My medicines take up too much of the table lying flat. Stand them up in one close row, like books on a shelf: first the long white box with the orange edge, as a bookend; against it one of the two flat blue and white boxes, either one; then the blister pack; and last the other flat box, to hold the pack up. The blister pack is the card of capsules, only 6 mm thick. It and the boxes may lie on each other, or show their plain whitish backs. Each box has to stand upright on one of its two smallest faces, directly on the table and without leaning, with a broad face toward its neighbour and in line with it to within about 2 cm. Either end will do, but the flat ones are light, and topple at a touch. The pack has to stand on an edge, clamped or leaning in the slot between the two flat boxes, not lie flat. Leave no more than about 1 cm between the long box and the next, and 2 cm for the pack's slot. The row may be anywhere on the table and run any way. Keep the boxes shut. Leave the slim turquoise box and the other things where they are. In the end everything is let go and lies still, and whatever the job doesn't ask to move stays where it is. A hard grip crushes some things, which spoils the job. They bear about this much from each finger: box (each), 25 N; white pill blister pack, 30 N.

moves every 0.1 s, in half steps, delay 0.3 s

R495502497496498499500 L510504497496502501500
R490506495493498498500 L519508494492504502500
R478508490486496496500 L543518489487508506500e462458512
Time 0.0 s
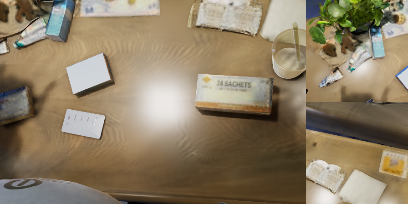C574 R541628326479527594598500521121e528653208 L370622334527558577594500467121e339630223

R468514483477492494500 L562524483481510508500e450440521
R476504490486494496500 L540518486486508508500
R479504492486496496500 L542518487487510506500
R471514486479494494500e560478497 L556524483481510508500e474450537
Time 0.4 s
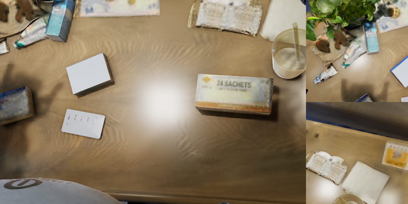C574 R537631324477538590597501524120e531652209 L377625332528565570593499463121e335625226

R464510484479490492500e576470496 L564526483480512508500e471440548
R466518479476490490500 L558526485481512512500
R465518481476492490500 L561528482479512513500
R466510485479492492500e565462516 L564524485482512510500e513478565
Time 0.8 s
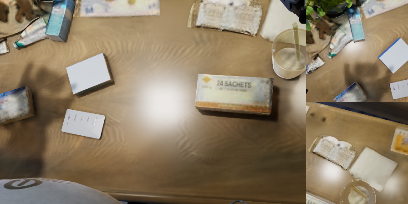C574 R532632322476548584596501527120e538650210 L386629329530573561591499458121e331618231

R459512481474490491500e580448522 L567522486482512510500e516476566
R457520475468488485500 L562526483481510512500
R471512486480492489500 L543514491488506508500
R473510487483492491500e566434526 L526506496493504504500e502472527
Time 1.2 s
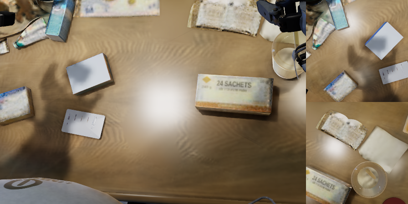C574 R525637317474565571594502533120e551643213 L400636324527585546587499450121e332612244

R461520476471490488500e589400540 L518508497495504504500e498472521
R478514484479492487500 L508506500
R482510489484494488500
R475514485481494491500e534432544
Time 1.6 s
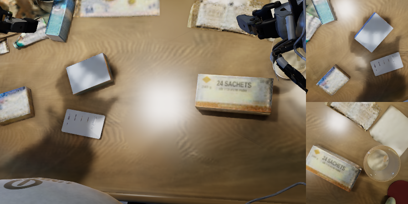C574 R517639314474577559593502538120e562633219 L407638323526588539585499447121e334609252

R475512487482492489500e533426547 Le484464503
R490506495489496491500 Le482456503
R491502497492498494500 L492500502
R488504493490498495500e508464527
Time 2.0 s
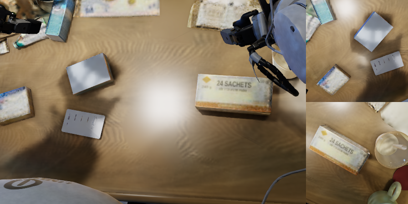C574 R512643310477586546590501543120e571619227 L408638322526589538584499446121e334607253

R488506493490496495500e510460526
R493502498494498493500 Le486458502
R493502498494498495500 Le484452503
R493502498 L492498502
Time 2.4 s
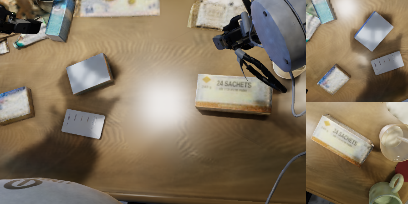C574 R509644308480590538589501545120e573612233 L408638323525589538584499446121e332603253

R493502496495498497500
R490504495493498496500e503472518
R493502496495498497500 Le492468502
Le492470502
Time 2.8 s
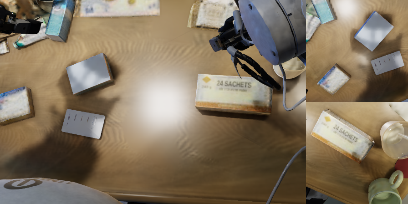C574 R507645307482592534589500546120e574608236 L407638323525589538584500446121e331598254

L496500501
hold
hold
L505510496496502501500
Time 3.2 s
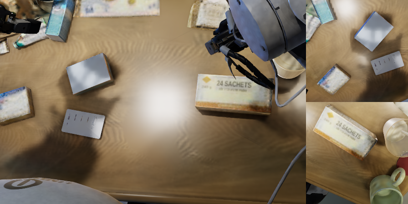C574 R506645307483593532588500547120e574605238 L407638323525589538584499446121e330595254

L509518495495506504500
L518540490490512507492
L526556488484518511492
L525568486483520512489e528498538
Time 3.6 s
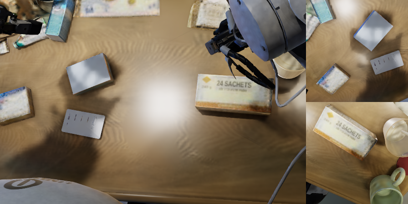C574 R506645307483593532588500547120e574605238 L408639322525590537584499445121e331595255

L522570491483520513493e528492538
L513560494485518513500
L513560494487518512500
L511568495488518514500
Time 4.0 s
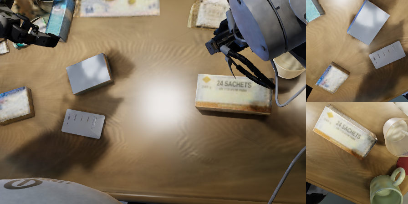C574 R506645307483593532588500547120e574605238 L413651320522594524576499435110e335597260

L512566492488518514500e533496534
L510566493488518514495e533492534
L507568496488520516495
L507564496489518514500
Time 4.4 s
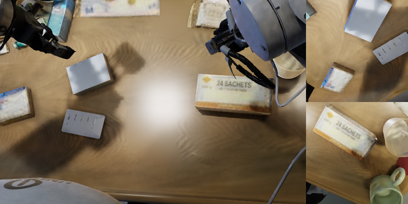C574 R506645307483593532588500547120e574605238 L416663319516598513567499426108e342599267

L508564493489518514500
L508572491490520516500e547500532
L507568489490518516500e547494532
L501562496493518517500
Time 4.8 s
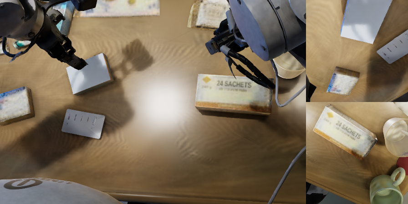C574 R506645307483593532588500547120e574605238 L418678318506600503555499416104e351600273

L503558497494516514500
L505556494494514514500
L501540496495510510500e534494517
L499530496496508507500e528486517
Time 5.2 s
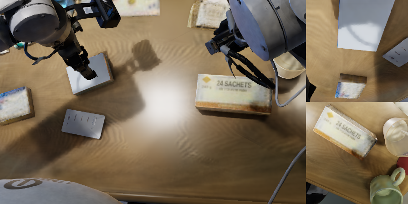C574 R506645307483593532588500547120e574605238 L419689316497600497545499411104e359601278

L495524504500508508500
L498524501500508506500
L498520501497506505500
L496518501497504505500e520488511
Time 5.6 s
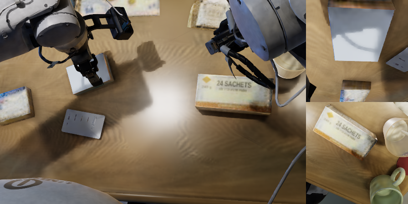C574 R506645307483593532588500547120e574605238 L420698315489599495537499407104e367602281

L496514501499504504500e518484511
L495506506
L495508504501502502500
L497510503499504502500
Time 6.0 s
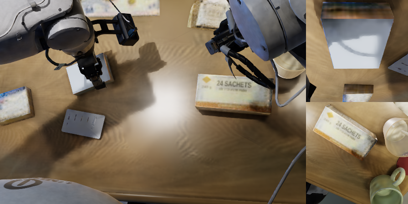C574 R506645307483593532588500547120e574605238 L421701314486599494534499406104e370602282

L496512501
L496508501e512488507
L496504501e509486508
L493498506
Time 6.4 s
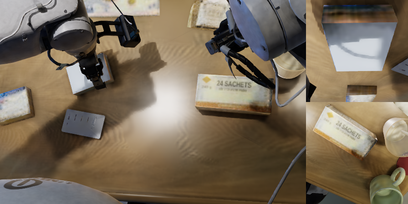C574 R506645307483593532588500547120e574605238 L421703315485599493532499405104e372602283

L495498506
L497500503
L497500503
hold
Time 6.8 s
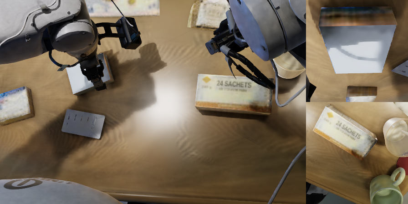C574 R506645307483593532588500547120e574605238 L421704314485599493532498405104e373601283

hold
hold
hold
L498508501501500502495
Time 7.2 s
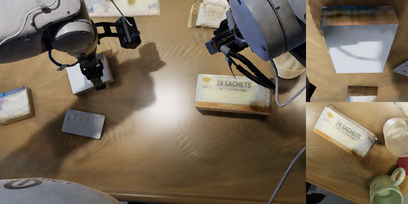C574 R506645307483593532588500547120e574605238 L420704315485599493532499405104e374601283

L498518499
L497534497500500500490
Re507474502 L494546495500500500492
R495508497499496498500e507470504 L494538495498500501492
R492512494499494498500 L498524494
R473528485498484499495 L501512498500502500490
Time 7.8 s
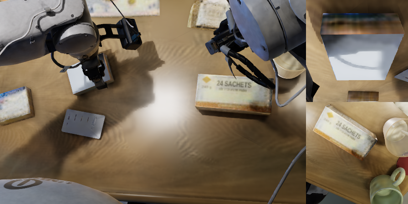C574 R506645307482593532588501547120e574605238 L420708315484599494532500405095e375602283

R462542478498476499495 L501508498500502500490
R455556474493472498493e491502519 L501504498500502500490
R455562474491472497495e489500524 L499502498500500500490
R466546483494478495500 L499502498500500500495
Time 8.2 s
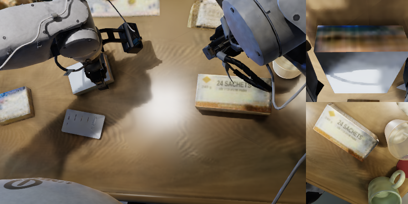C574 R502650305481594530583499555117e574602240 L419712315484599494532499405084e376605282

R471550488494476495500 L501502498500500500495
R469560488491472492500 L501502498498502501495
R476550489492480494500 L499500498498502501505e506492505
R478552490489480493495e481496533
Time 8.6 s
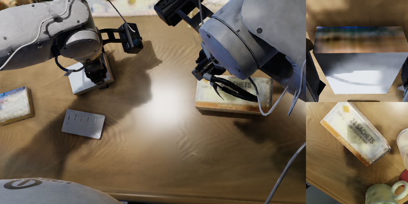C574 R496659301480595523573499568112e572604244 L419712315484599494532499405083e376605282

R482564495488474489495e473496544
R487546498493480492500
R491546498493482490500 L502494499503500495500
R491560498490474486500 L502488499504500493500
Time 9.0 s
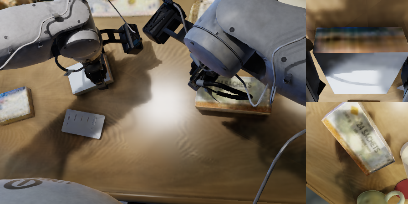C574 R492670300482597514561500579109e568606249 L419713314484598493532499405083e376604283

R491570492488470481500e458500548 L501476502506500484500
R497570489487472479500e458492548 L504466505507502475500
R500556487491472478500 L504458507509502468500
R502548487491472478500 L506456507512502463500
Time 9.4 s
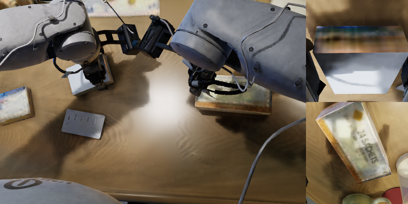C574 R490681300490599505547500588108e561608256 L420711314488599495531499405083e373603282

R501538483491474478500 L508458506511502461500
R503532482493476475500e451478544 L510462505510504464500
R502522485495478476500e453468545 L514468506510504464500
R505512494497480478500 L516470504509502462500e444504458
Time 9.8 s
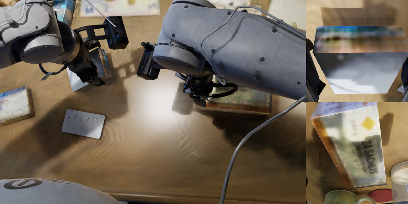C574 R490693297507600498526500596107e551608265 L422703316515599504529499404083e357598278

R506506498498488486500 L513476500509502462500e450510459
R504506499497492490500 L516480499509502462500
R504504501498496494500e480462523 L516484499507502462500
Re484452524 L516484497507502462500
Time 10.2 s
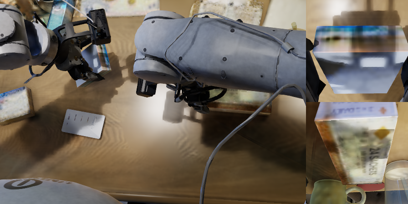C574 R490696294521598497514501599107e543605272 L425697317541590511526500404083e346597271

R511496507 L513486500508502464500
R507498504 L510488499508502464500
Re489468512 L510490499507500462500
Re486460515 L508494498506500465500
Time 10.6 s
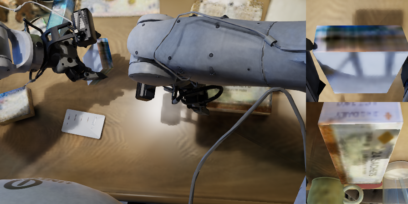C574 R490697294524597496512501599107e540601275 L429694317562577515524499403083e340599265

R508496506 L502500499504500480500
L502500501504500478500e500526487
Re486468510 L511492501507500469500e506534486
Re483462513 L504500499502498479500
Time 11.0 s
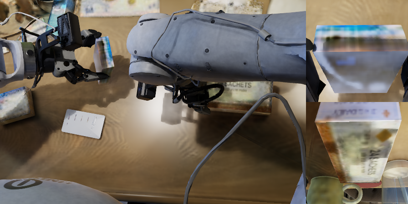C574 R491697294524597496511501599107e538597276 L432691317579558518522500402083e339603261

R503498503 L504502499503500476500
L509494502506502465500
L504506499505500467500
Re482470510 L501508502504500472500
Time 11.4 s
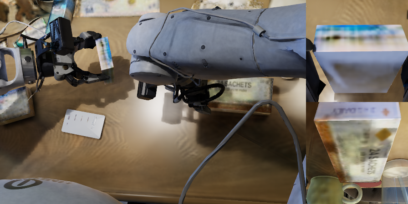C574 R491697295524597496512501599107e537593278 L434689317590540519521500402083e340610259

Re482468510 L501506502504500480500
R504498505 L499504502503498489500
hold
hold
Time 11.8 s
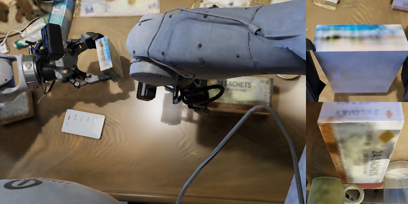C574 R491697294524597496512501599107e536591278 L435690316596520520520499402083e345616259

L501498504
L501498504
hold
hold
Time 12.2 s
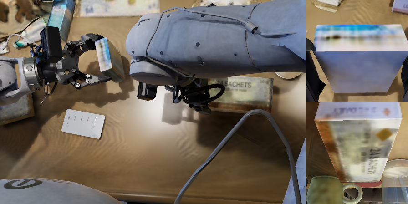C574 R491697294524597496512501599107e535590279 L435691316596518520521499402083e346618259

hold
hold
hold
hold
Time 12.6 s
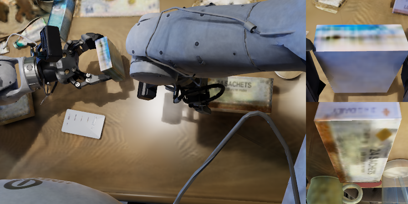C574 R491697294524597496512501599107e535590279 L435690317596517520521500402083e346618259

R502506499500500500494 L500506500
R504512499500500500494 L498510501
R509528495500500500491 L498520499
R512540492500500500494 L496528495
R514542492500502500490 L498524494
R510540493500502500493 L499516496
R507530494499500498494 L499506496
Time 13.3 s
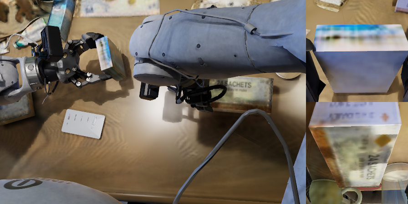C574 R492700295524597497512500599099e534591279 L435692317596517521521500402083e348619260

R503520495 L499504496
R499510498498500501489 L499502496
R499506498498500501489 L499502496
R501504496500500500489 L501502496499502502517
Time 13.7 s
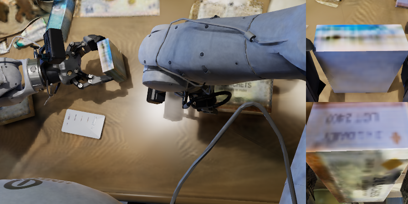C574 R494707294524597497513500599090e534595279 L435695317596517521521500402083e350620260

R501502496500500500489 L499502496499502502517
R501502496500498500489 L499500498500500500512
R501502496498498501489
R501504496498500501489
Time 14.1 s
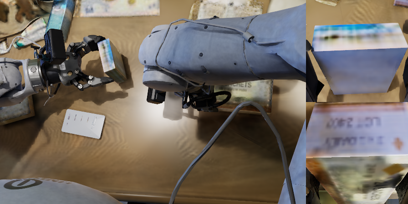C574 R493707294524597497513500599079e533595279 L435695317596518520521499402092e350620260

R501504498498500501494
R501502498500500500494
R501502498500500500494
R501502498500500500504
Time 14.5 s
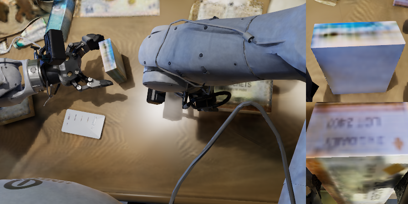C574 R493707294524597497512500599076e533595279 L435695316596518520521499402098e349620260

R501502498 L491494498499500502500
R501502498 L480488498498500507500
R497496497499500504500 L460476493498502513494
R493488496500500508500 L445466485496502520494
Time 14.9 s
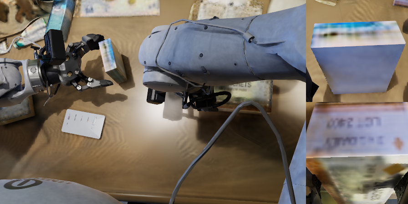C574 R493707294524597497512500599076e534595279 L434695316596518520521499402098e348619259

R493488498 L461474489498500513494
R486478502501498510500 L464474486498502513493
R478468503503498516500 L451476477494504521494
R478464504503498516500 L445472483496504520500
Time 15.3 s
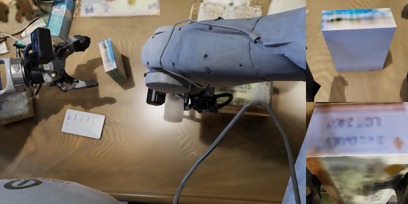C574 R493707293521598496513501599076e536595278 L426691315594529520521500402094e340611257

R466456506505498524500 L449474476497506524500
R454446508505496532500 L444478467495506531500e458450456
R469460507504498522500 L463482480496504520500e471468467
R469462514504496522500 L475486480498506520500
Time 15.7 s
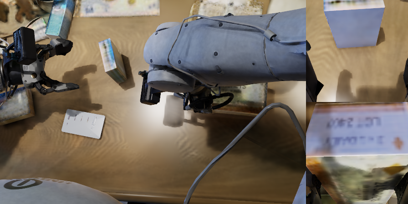C574 R489702292510599498512501599076e540592276 L416687311589543516518499402088e331602252

R455456516503494532500 L469494467497510530500
R447450526505494536500 L468496464497510532500
R450454528505494536500 L480502460497510532500
R450460530505492536500 L493512456495512533495
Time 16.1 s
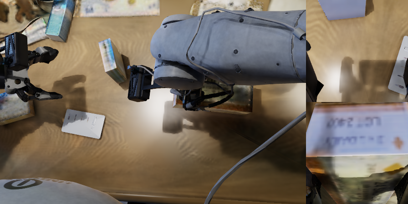C574 R481694293491600499509501600076e547588273 L408686305579560511514499401088e326595246

R453462533505492536500 L502516458497514532495
R457468536502492535500e518522484 L513524459497516532500
R458474535500492535500e511530488 L521530458499516532500
R458480535500492535500 L532534459499516532500
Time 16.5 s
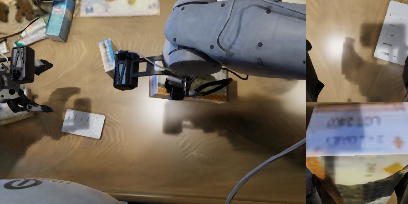C574 R470686298464593500503501600076e553588270 L402688297562578504507499400085e324591244

R461482537500492535500 L537540457499516532500
R463486538500492534500 L545542461501518531500
R465490536498492534500 L545544461501518531500
R479494521498494520500 L530526474501512516500e531536528
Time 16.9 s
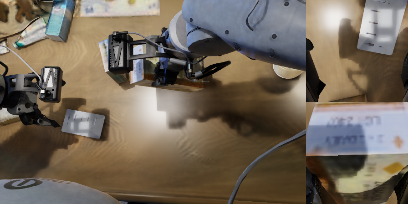C574 R461681304441581497495500600076e555593268 L405695290540591498498499400084e327593249

R483498520499496517500 L529524479501510516500e532538524
R475494520499492525500 L523530485503508524500
R479498521498494521500 L532524482501510518500
R481500520496494522500 L521522485501508516500
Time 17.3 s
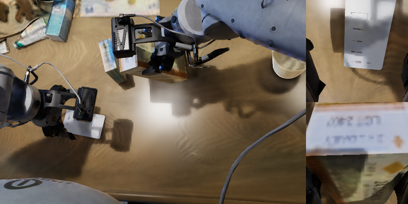C574 R456679310427568493490500600076e552598269 L411702284522597497488499401084e335600259

R477498520497494526500 L514522492503506518500
R484502517498496521500 L514516492502506514500
R487504512496496520500 L508510493500504508500
R487502512496496520500 L503508497500502506500
